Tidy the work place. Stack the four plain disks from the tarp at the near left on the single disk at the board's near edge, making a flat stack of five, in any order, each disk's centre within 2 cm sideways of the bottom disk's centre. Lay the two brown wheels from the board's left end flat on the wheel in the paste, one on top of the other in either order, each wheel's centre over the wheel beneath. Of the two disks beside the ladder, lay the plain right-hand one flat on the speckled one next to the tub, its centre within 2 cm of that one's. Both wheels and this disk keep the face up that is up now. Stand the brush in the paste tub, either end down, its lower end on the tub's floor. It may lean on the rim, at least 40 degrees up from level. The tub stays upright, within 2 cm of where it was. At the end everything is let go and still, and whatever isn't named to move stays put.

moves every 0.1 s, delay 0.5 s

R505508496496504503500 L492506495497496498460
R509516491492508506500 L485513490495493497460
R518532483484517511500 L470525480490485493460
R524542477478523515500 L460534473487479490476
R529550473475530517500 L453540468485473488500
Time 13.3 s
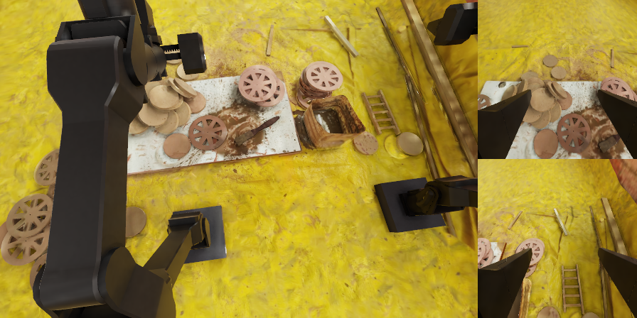C573 R609583353489564576599502513085 L457585334490567574599500513087

R530552471475533517500 L452542467485472488500
R530554470475537516500 L450542466485470487500
R531553470475539515500 L450542466486469486500
R531553470476541514500 L451542466487469485500
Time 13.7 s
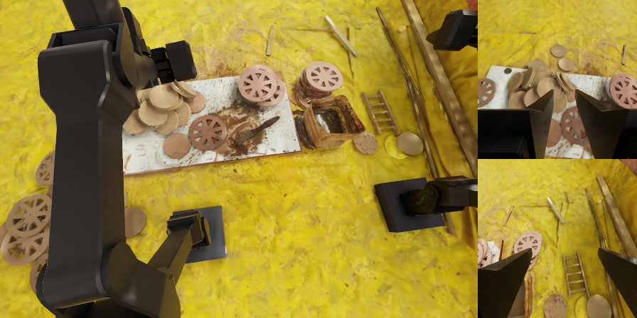C573 R614591348494574567599513495085 L448592329484574565596496527027

R531553470477543513500 L451541466488469485500
R529552471477544512500 L451540466488469485500
R529552472477545511500 L450540467489469485500
R526547476487527506500 L451540467490470485500
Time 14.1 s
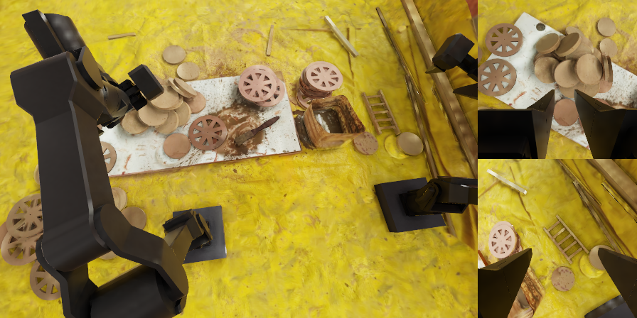C573 R627612336501593538579522443085 L429608315478589540576490564025

R522542479496509502500 L452539467490470485500
R515531486 L456534470494481491500
R511521491 L460530474498492496500
R505509497 L471522481
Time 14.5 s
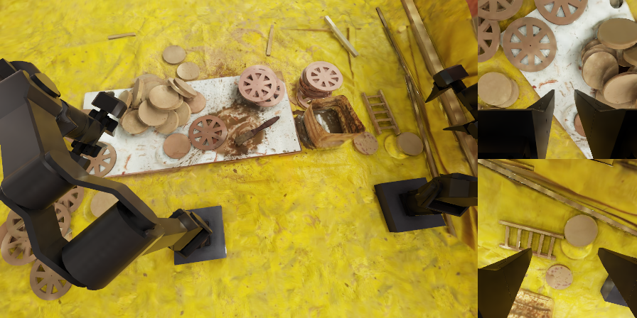C573 R639633323499600505528505404085 L409625301486598515540492592025

R501503499 L480515488
L490507495
L496502498
hold
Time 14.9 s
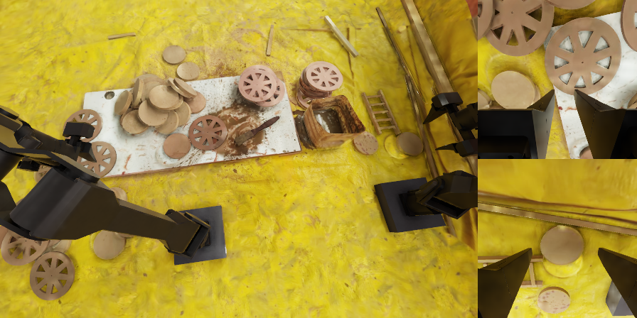C573 R646648315495600498512498401085 L391640288500600501506499600025

hold
R500508502 L500505500499500501500
R500516503 L499510501
R499522504 L499511501
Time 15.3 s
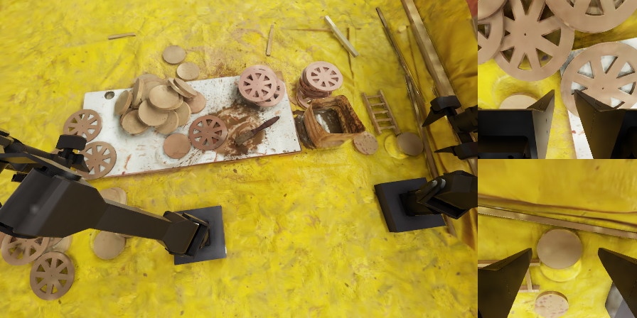C573 R647649315495600498513498401085 L384646284500600501506499600025

R499523504 L500511500
R498519502 L500506499500500500474
R498514500 L500502499500500500474
R497509500 L499500499500500500486
R497507500 L500500500500500500487
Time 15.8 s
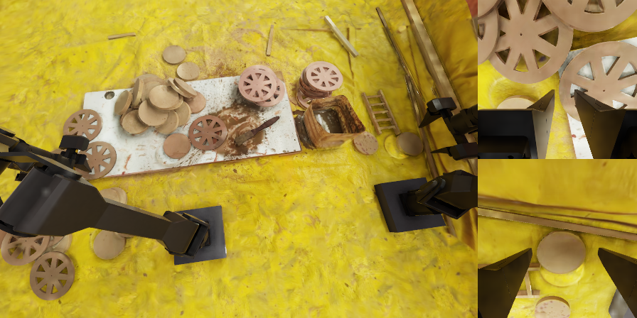C573 R647653315495600498513499401085 L384648285500600501507499600025

R498503500500499499460 L500500500500500500487
R499501500500499499460 L500500500500500500487
R500500500500500500460
R500500500500500500460
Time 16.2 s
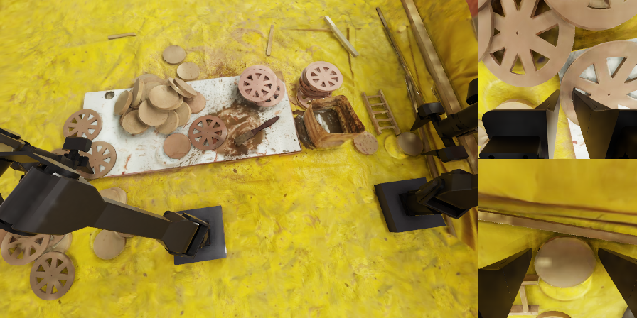C573 R646660316495600498512499401085 L384650285500600501507499600013

R500500500501500500460
hold
hold
hold
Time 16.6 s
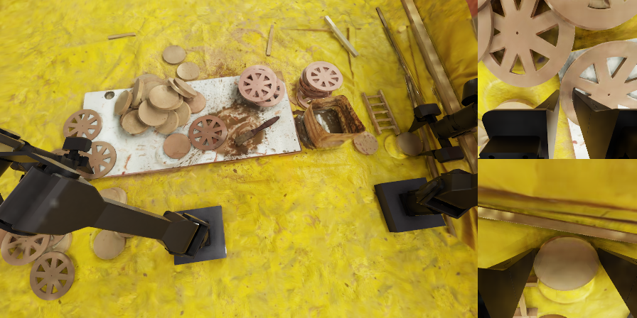C573 R645661316496600498513499401077 L384650285500600501507499600013

hold
R498490500 L501491500
R495480500 L503482500
R476477501500500501490 L517475503500502501490
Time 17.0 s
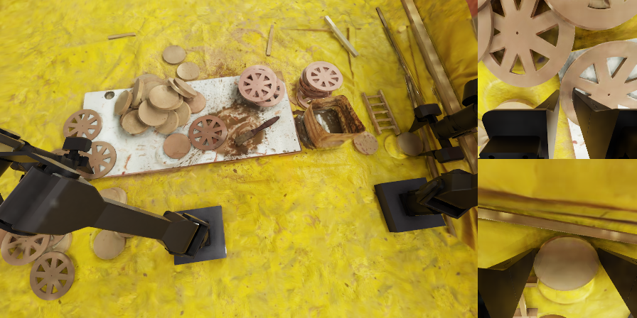C573 R645661316496600499513499401077 L384650285500600501507499600013

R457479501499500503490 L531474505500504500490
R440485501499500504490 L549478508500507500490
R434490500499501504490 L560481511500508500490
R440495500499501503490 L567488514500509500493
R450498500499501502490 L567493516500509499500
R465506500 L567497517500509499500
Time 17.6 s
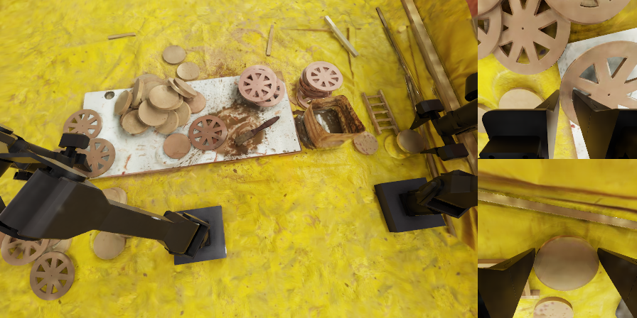C573 R639655316495600498514499401077 L388643285499600501509499600013

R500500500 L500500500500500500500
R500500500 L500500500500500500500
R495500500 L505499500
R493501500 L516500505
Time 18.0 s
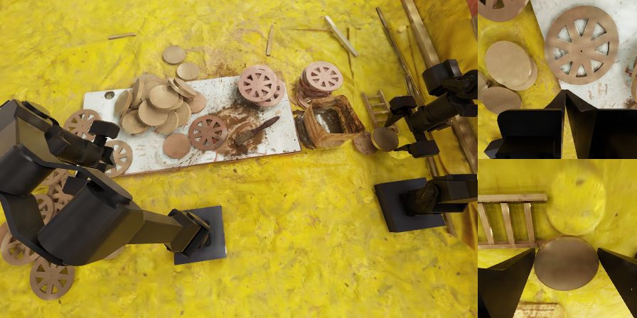C573 R616651316492600496513497401077 L412636290500600501520499598000

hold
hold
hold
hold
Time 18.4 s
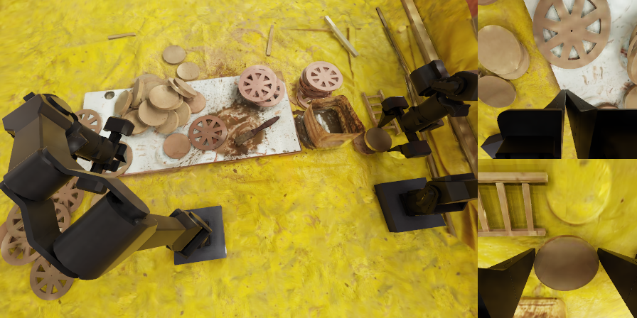C573 R612652316492600495514497401077 L417636291498600501523500597000

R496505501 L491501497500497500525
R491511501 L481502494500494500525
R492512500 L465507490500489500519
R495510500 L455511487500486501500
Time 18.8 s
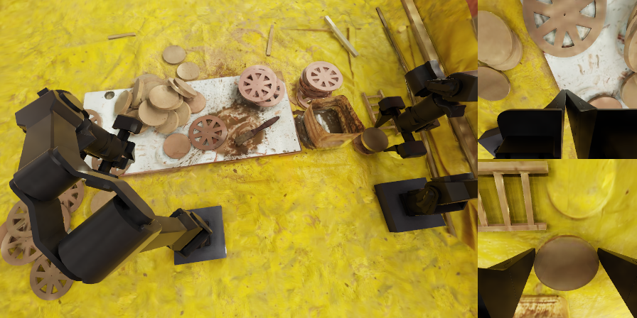C573 R610652316491600496512497401077 L422636292501600500525500597000

R498505500 L453516486500490501500
R500502499 L456518487500497500500
L468515491
L479511494
L491506498
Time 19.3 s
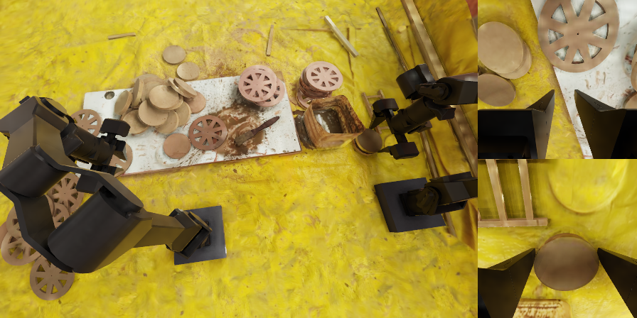C573 R608656317492600496513497401077 L413638289500600500514500599025

L497502500
hold
hold
R500500500500500500514 L500504502
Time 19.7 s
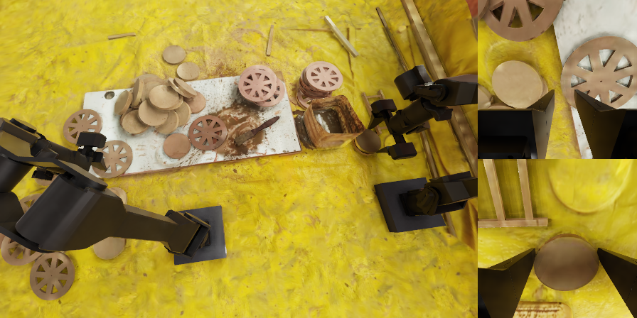C573 R607656317492600496513497401077 L398643285500600500509500600025

R500500500500500501510 L500508503
R505490501500500500510 L499510502
R509480500 L500510501500500501500
R516466503 L500509501
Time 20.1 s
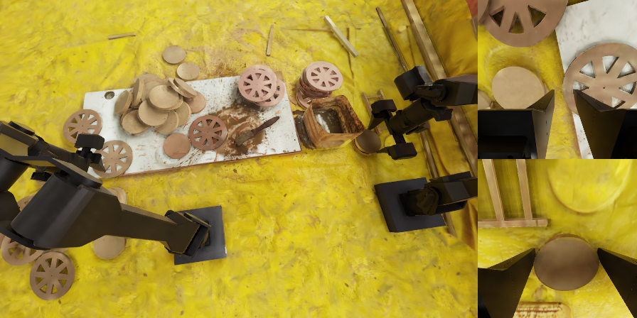C573 R607656316492600496513497401077 L396645284500600500509500600025

R521458503 L500509500
R520457502503490500500 L500505500500500499474
R515461501505481501500 L500502500500500499474
R512464502510466500500 L500501499500500500486
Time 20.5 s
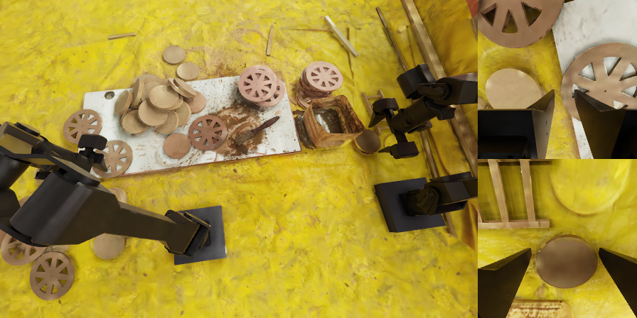C573 R608654317491600497512498401087 L396648285500600500509500600025

R510466501513455499500 L500500500500500501487
R508467501514449498500 L501501500500500500487
R508467501514449496500 L500501499500500500487
R508467501515450494500
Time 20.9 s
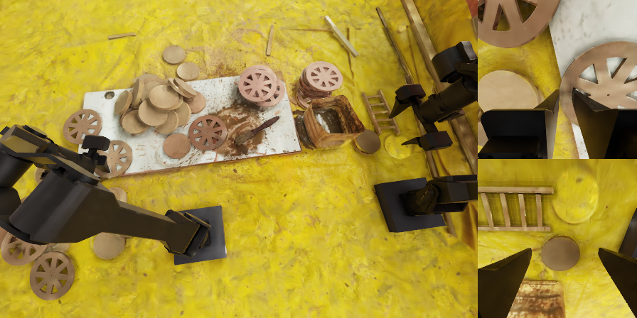C573 R616638318491600497520499402086 L396650285500600501509499600014

R508466501515450492500
R508467501515451490500
R508467501515451489500
R507472501513458489500
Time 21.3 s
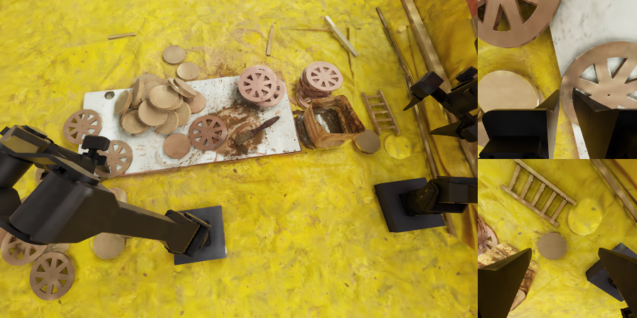C573 R620625318489599508573513433086 L396650285499600501509499600013

R506476501511466489500
R503487500506482494500
R501495500502494498500
hold
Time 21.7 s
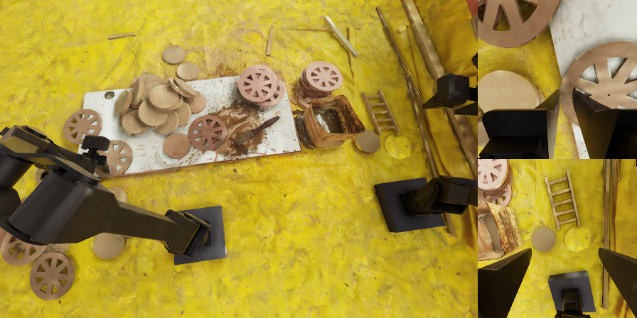C573 R623612319489597520599512498086 L396650285499600501509499600013

hold
hold
hold
L502490500
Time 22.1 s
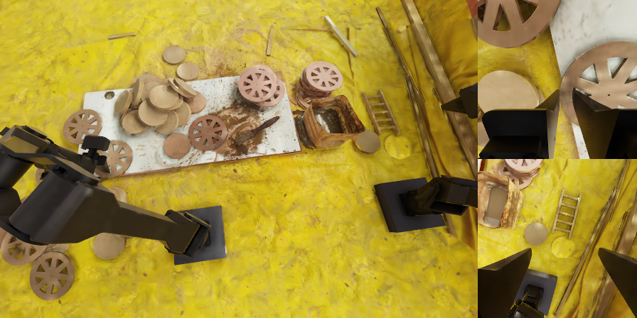C573 R625604319489596527592500538086 L396650285499600501509499600013

L503481500
L516473502500502500490
L530470505500505500490
L550475511500508500490
L561481514501510500490
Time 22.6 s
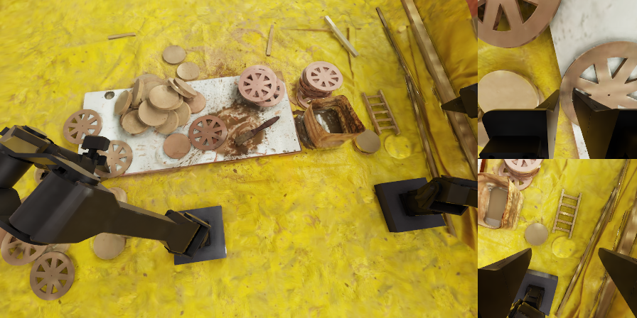C573 R625604319489596527593500538086 L396650285499600501509499600013

L567489518501510500490
L567494519500509500490
L568499522500509500490
L567500522501510499490
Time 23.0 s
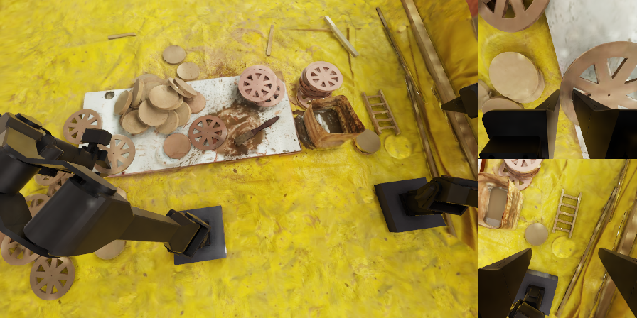C573 R625604319489596527593500538086 L405640287500600501514499599013

L563504522501509499490
L559507523501507500490
L549515524501503500490
L541522525
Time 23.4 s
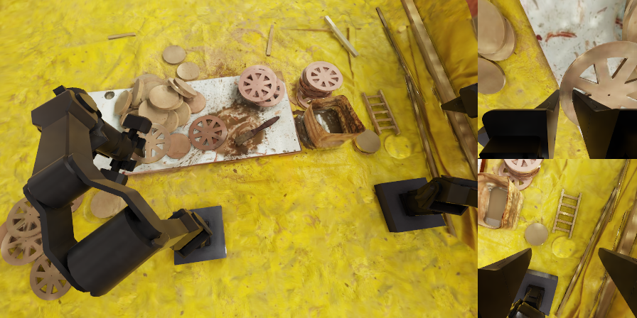C573 R625604319489596527593500538086 L428636293500600501526499597013

L525524519
L515522512
L504517504
L501512502
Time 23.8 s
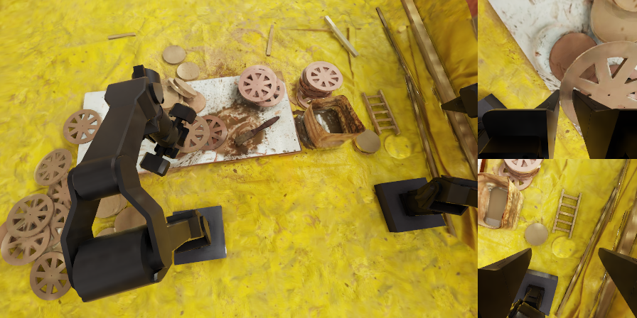C573 R625604319489596527593500538086 L456638303501600501538499592013

L500505501
hold
hold
hold
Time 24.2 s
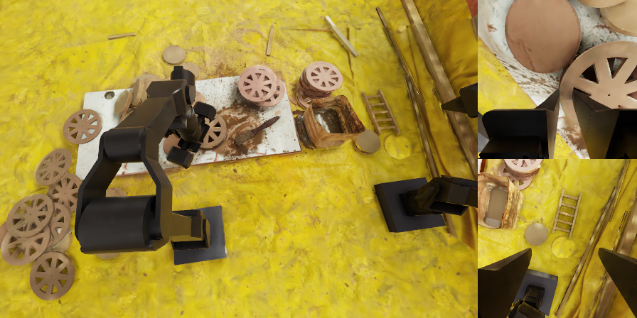C573 R625604319489596527593500538086 L466647309501600501538499592013

hold
L500500500500500500514
L500500500500500500511
L499490500500500500510
